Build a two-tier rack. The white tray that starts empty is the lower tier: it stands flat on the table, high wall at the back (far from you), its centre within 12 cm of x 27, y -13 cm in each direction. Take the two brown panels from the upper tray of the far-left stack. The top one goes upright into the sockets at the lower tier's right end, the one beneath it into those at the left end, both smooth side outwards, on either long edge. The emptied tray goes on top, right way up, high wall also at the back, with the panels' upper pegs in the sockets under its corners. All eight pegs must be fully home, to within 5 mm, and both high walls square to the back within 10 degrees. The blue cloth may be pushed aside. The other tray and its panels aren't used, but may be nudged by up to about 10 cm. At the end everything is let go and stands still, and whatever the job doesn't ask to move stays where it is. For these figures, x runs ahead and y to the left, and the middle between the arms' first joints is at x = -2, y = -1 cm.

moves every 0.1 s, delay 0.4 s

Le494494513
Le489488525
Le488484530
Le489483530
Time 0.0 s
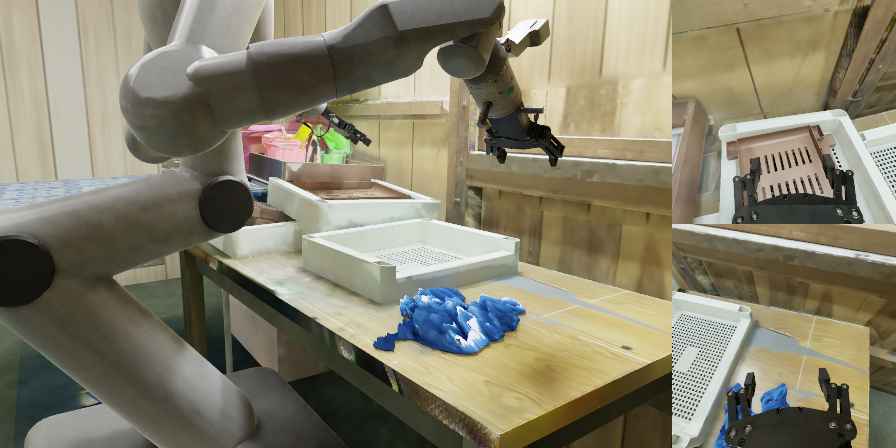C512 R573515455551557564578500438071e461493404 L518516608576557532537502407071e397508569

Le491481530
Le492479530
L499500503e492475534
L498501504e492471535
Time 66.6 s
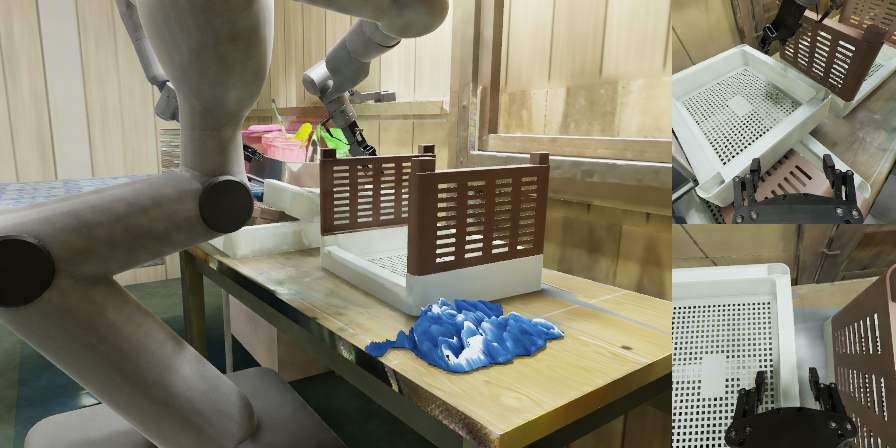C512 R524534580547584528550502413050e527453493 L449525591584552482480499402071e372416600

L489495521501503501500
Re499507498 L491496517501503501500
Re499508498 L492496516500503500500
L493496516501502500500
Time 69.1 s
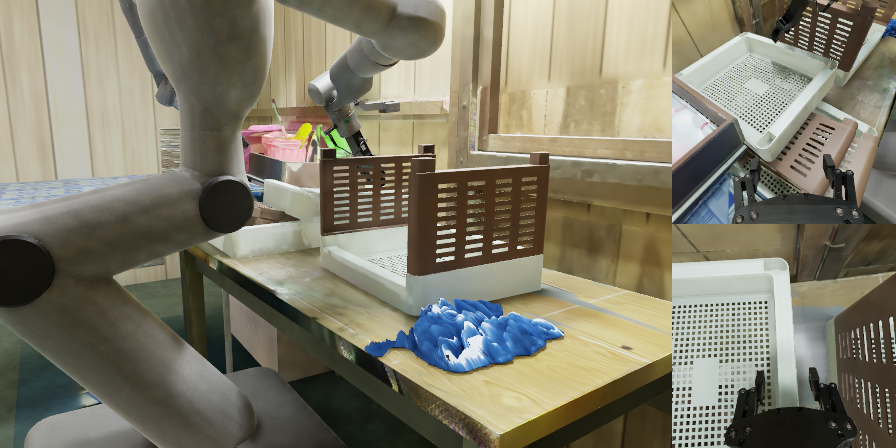C512 R525539580545585528549502413050e526461491 L435519614577557470465499406071e373412599

R496519499e493515499
R497511500500500500460e495511499
R496505500500500501460
R498499501500500500462
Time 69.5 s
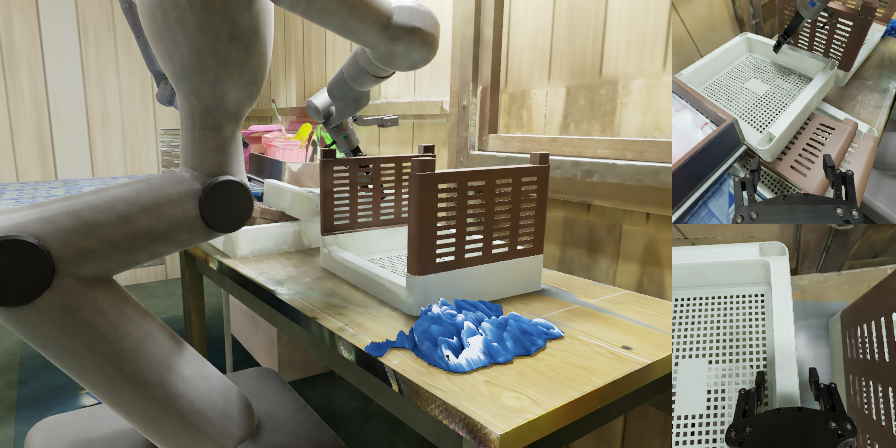C512 R524548580546585527549502413050e524466492 L435519614577557470465499406071e373412599

R499499501500500500476
R499499501500499500476
R499500501500499500476
R501495497502500501490
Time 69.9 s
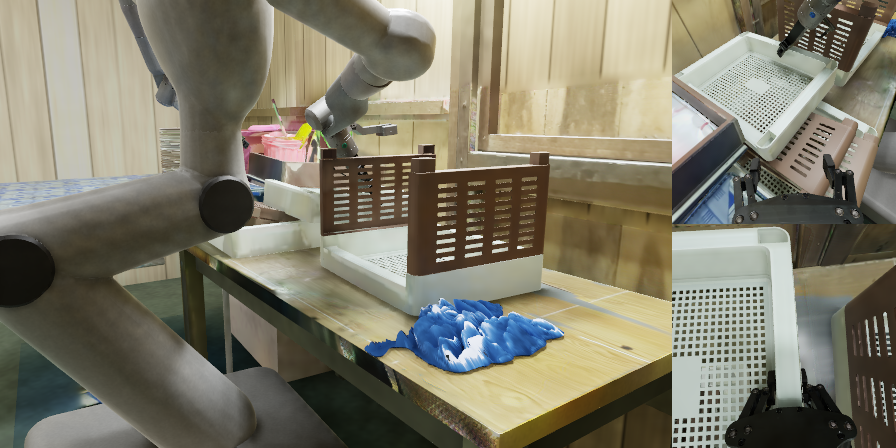C512 R524552579546585527549501413025e522469491 L435519614577557470465499406071e373412599

R503490493503500501490
R504478494503500501490
R503468497503500500490
R502460500504500499490
R500457501504500498490
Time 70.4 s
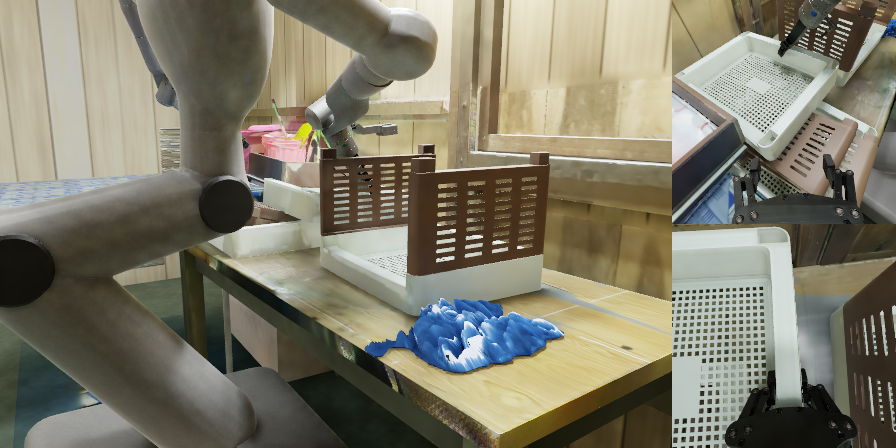C512 R524552578545585528549502413026e524468490 L435519614577557470465499406071e373412599

R500453503504500498490
R499452503505500499490
R500449503506500499490
R500448503506500500490
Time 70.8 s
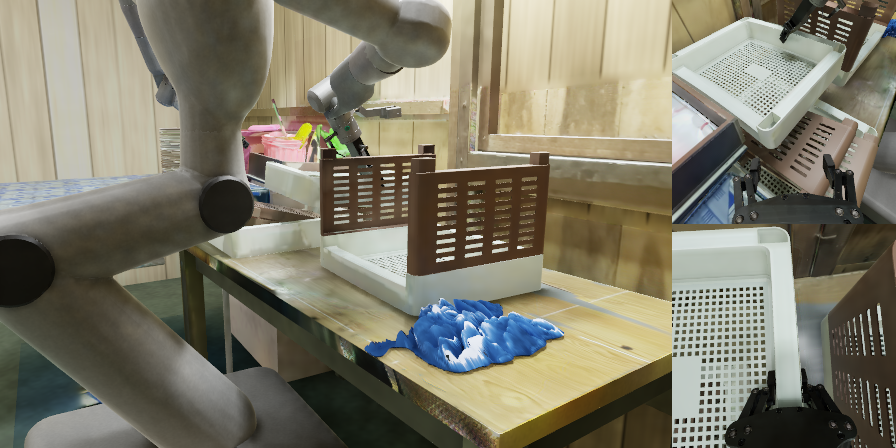C512 R525540576546584530548505413026e528463486 L435519614577557470465499406071e373412599

R501446503506499500490
R502446503507499499490
R501466502505500499490
R501486502
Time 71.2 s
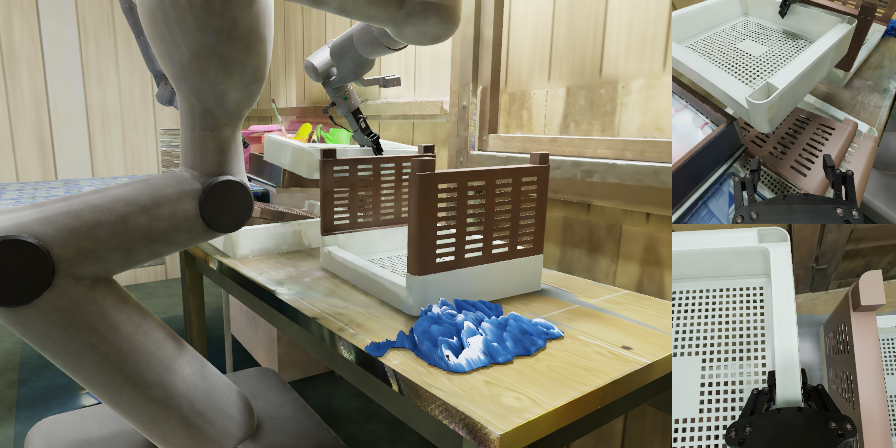C512 R525522576547582534548509413026e532454484 L435519614577557470465499406071e373412599

R499498500
hold
hold
hold
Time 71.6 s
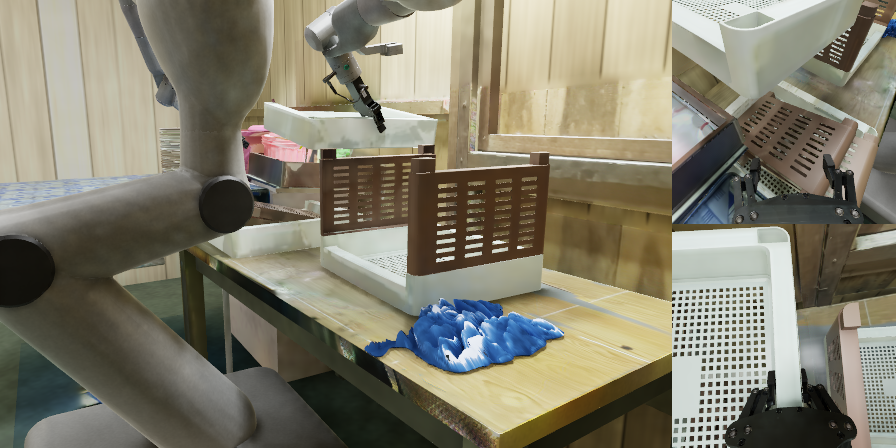C512 R525506577547579540548515414026e535443482 L435519614577557470465499406071e373412599

hold
hold
hold
R504485497504494502490
R507471494508488503490
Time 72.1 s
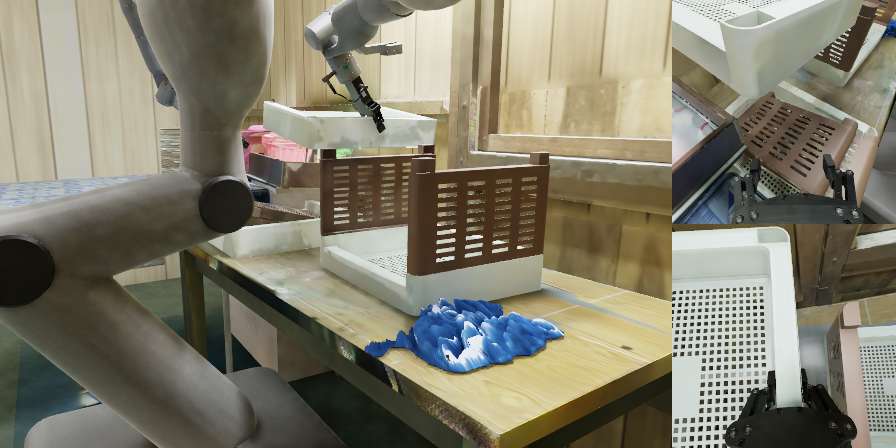C512 R525506577547579540548515414026e535443481 L435519614577557470465499406071e373412599

R507477495506492502490
R511489490502490500490
R516493485500484500490
R525493479499484499490e506504450
R525494479499483498490e503507453
R522497480499483499490
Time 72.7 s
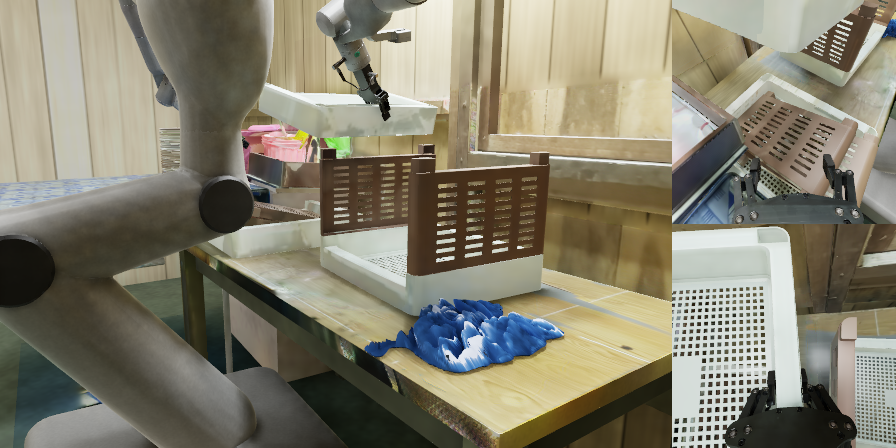C512 R527498575539577551559522422026e539441469 L435519614577557470465499406071e373412599

R523497479499484499490
R525496479499484499490 Le495502497
R528496479499484499490e495503469 Le495502497
R527498479499484498490e495506474
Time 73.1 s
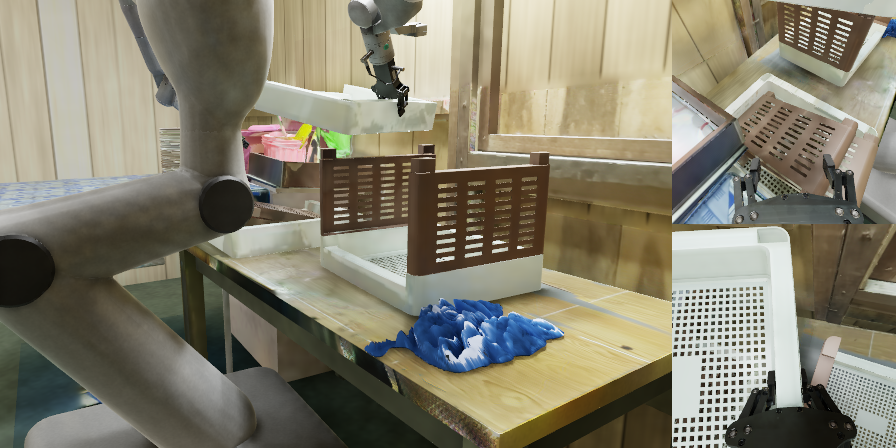C512 R535496567526577558578520440025e541441451 L435519614577557470465499406071e372413599

R526500479499485498490
R524502479499484498490
R524502479500484498490
R524502479500485497490
